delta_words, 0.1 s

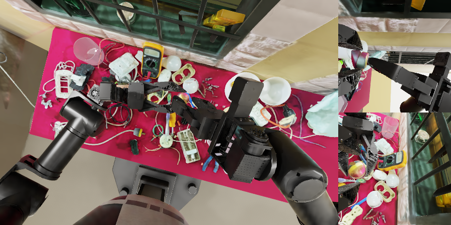R 36 541 38, -38 80 48, 89 45 -4, 55. L 32 565 40, 100 -7 -5, -5 -1 -100, 36. Camera 760, -2 100 0, 100 2 0

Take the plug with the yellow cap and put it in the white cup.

R left 1 down 6 away 1 tipaway 0 open 1 L close 36
